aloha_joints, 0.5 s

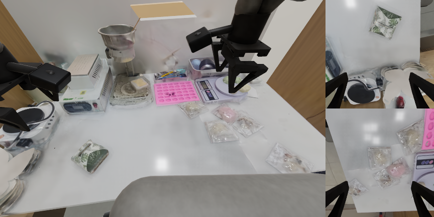R joints -94 64 -59 -140 12 67 -93, 350 -103 241, 0 0 -100, 100 2 0, 90. L joints -93 116 -73 -135 9 3 -90, 273 334 210, -1 0 -100, -99 10 1, 89. Torso joints 440. Base. Camera 67 59 427, 69 -1 -72, -2 -100 0
[-1.617, 2.030, -1.272, -2.349, 0.154, 0.060, -1.564, 0.99, -1.637, 1.111, -1.038, -2.436, 0.216, 1.169, -1.615, 0.99, 0.440, 0.000, 0.000, 0.000]

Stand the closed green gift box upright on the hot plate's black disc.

[-1.597, 1.983, -1.333, -2.572, 0.224, 0.921, -1.382, 0.99, -1.637, 1.111, -1.038, -2.436, 0.216, 1.169, -1.615, 0.98, 0.440, 0.000, 0.000, 0.000]
